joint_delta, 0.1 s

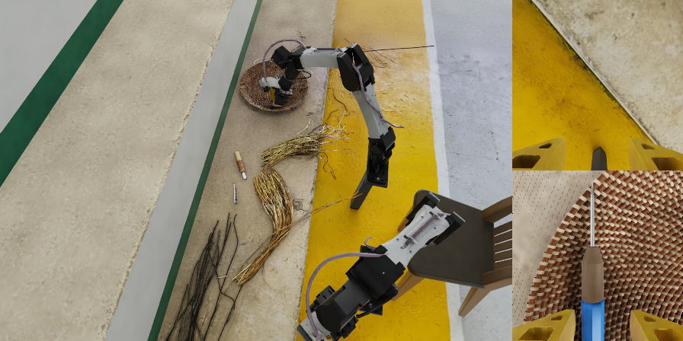R joints -30 130 101 -47 -22 -52, 453 -422 40, 39 22 -90, 41 -91 -4, 31. L joints 52 72 79 -72 1 0, 171 447 242, 25 32 -91, 79 -62 0, 35. Camera 292 605 1153, 12 -51 -85, -97 -23 0

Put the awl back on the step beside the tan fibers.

R500508489506500500501 L500500500500500500501
